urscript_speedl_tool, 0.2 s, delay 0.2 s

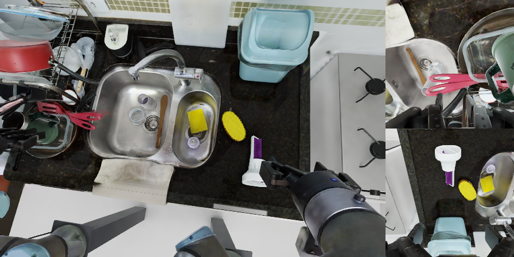R 179 460 38, 7 89 46, -99 0 16, 87. L -568 667 159, 29 86 42, -92 13 36, 36. Camera 887, -6 97 24, 100 6 0

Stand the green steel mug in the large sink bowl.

speedl(in_tool([0.000, 0.000, 0.000, 0.00, 0.00, 0.00]), a=5) # right
rq_move(0) # right
speedl(in_tool([0.056, 0.118, -0.025, -0.14, -0.17, 0.10]), a=5) # left
rq_move(149) # left
